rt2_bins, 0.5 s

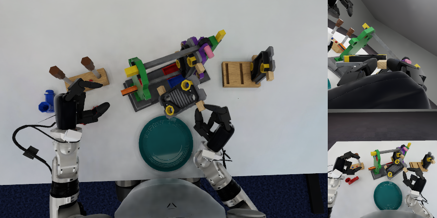R 264 -97 156, 78 59 18, 38 -69 62, 17, tips -12 69 124, -12 95 121, -48 41 56. L 296 164 188, 45 -84 -30, 75 16 65, 44, tips 11 50 125, 12 103 132, 47 35 55. Camera 155 15 692, 20 -1 -98, -3 -100 1

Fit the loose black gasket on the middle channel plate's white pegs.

0 137 131 128 128 128 129 255 128 128 128 128 128 128 128 128 128 128 128 128 128 128 128 120 128 128 128 128 128 128 128 128 128
